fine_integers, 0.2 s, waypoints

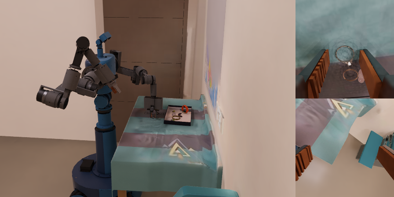R 217 -487 382, 57 0 -82, 48 -81 33, 68. L 374 26 15, 0 0 -100, -99 16 0, 30. Camera 517 -1776 818, -10 93 -34, 99 10 0
21675,-48712,38229,27017,8683,8399,6800,37370,2580,1480,-20286,23947,-53,3018

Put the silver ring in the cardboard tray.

21661,-48687,38225,27016,8694,8398,6800,37390,2593,1256,-20254,23994,-52,2870
